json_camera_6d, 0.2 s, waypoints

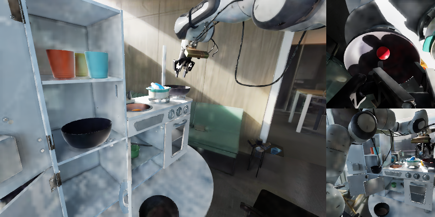R 107 -204 883, -19 79 58, -92 6 -39, 48. Camera 643, 4 -96 -27
{"arm": {"position": [0.107, -0.204, 0.883], "rotation": [0.348, 0.605, -0.716, -0.918, 0.065, -0.391], "gripper": 0.048}}

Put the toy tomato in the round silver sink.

{"arm": {"position": [0.112, -0.203, 0.902], "rotation": [0.325, 0.625, -0.710, -0.926, 0.058, -0.373], "gripper": 0.048}}
